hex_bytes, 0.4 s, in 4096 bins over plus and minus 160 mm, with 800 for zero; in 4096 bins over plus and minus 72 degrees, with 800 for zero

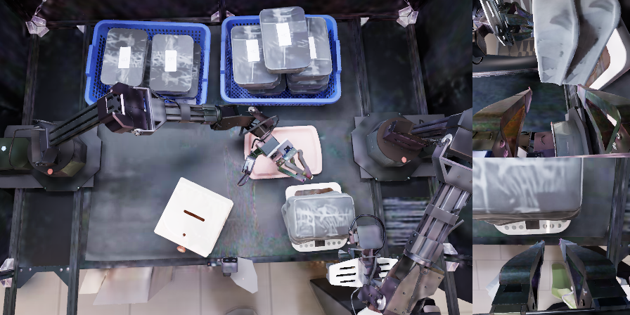R 273 826 -68, -2 93 37, 100 -1 8, 17. L 184 844 120, 65 7 -76, -4 100 5, 59. Camera 952, 1 98 20, 100 -1 0

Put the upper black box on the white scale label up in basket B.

800800800800800800FFF80C81A963806817801000
